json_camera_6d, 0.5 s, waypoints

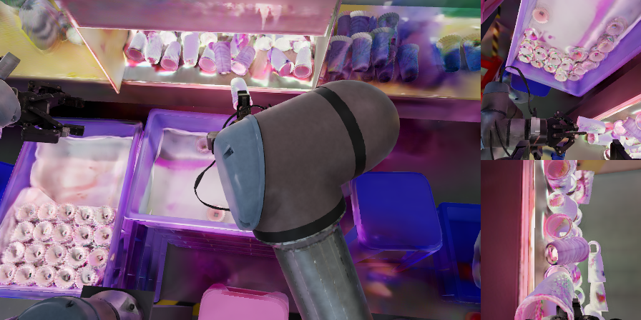R 6 -168 832, -4 -79 62, 0 -62 -79, 7. L -332 -92 670, 85 7 52, -26 -80 54, 75. Camera 751, -4 -42 -91
{"right": {"position": [0.006, -0.168, 0.832], "rotation": [-0.999, 0.029, -0.022, 0.000, -0.616, -0.788], "gripper": 0.007}, "left": {"position": [-0.332, -0.092, 0.670], "rotation": [-0.455, 0.595, 0.662, -0.263, -0.800, 0.539], "gripper": 0.075}}

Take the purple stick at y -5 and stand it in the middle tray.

{"right": {"position": [-0.168, -0.074, 0.767], "rotation": [-0.609, 0.704, -0.365, -0.014, -0.470, -0.882], "gripper": 0.000}, "left": {"position": [-0.339, -0.065, 0.762], "rotation": [-0.298, 0.332, 0.895, 0.225, -0.887, 0.404], "gripper": 0.074}}
